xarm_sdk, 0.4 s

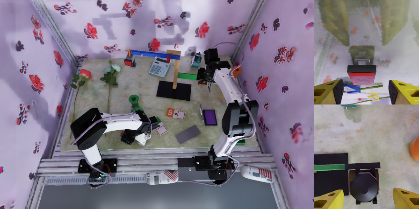R 423 -294 188, 50 -11 -86, -21 -98 0, 52. L 156 159 36, 15 48 -86, -94 34 2, 50. Camera -188 -22 942, 51 1 -86, -2 -100 -2
right.set_servo_cartesian([423.2, -294.1, 187.6, 179.7, -30.7, -11.8])
right.set_gripper_position(476)
left.set_servo_cartesian([156.0, 159.4, 36.0, 178.4, 30.5, -110.9])
left.set_gripper_position(456)

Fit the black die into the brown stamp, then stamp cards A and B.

right.set_servo_cartesian([434.2, -292.6, 173.0, 180.2, -30.3, -11.4])
left.set_servo_cartesian([160.3, 161.8, 23.6, 179.8, 30.0, -110.7])
left.set_gripper_position(455)
